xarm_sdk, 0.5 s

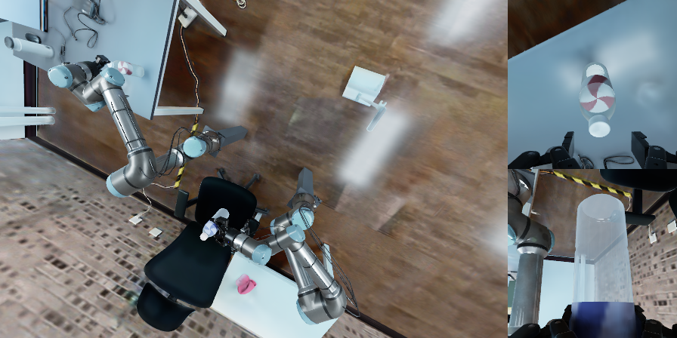R -186 16 1154, -41 83 -38, -90 -44 0, 63. L 159 927 1039, 12 41 -91, -96 27 0, 65. Camera 493 -72 1954, -36 7 -93, 49 -83 -25
right.set_servo_cartesian([-185.6, 16.2, 1153.9, 179.9, 67.9, -64.1])
right.set_gripper_position(611)
left.set_servo_cartesian([159.4, 927.5, 1039.3, -180.0, 25.1, -105.9])
left.set_gripper_position(630)

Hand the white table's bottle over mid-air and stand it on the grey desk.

right.set_servo_cartesian([-162.7, 21.1, 1155.6, 179.8, 67.8, -67.6])
right.set_gripper_position(222)
left.set_gripper_position(633)
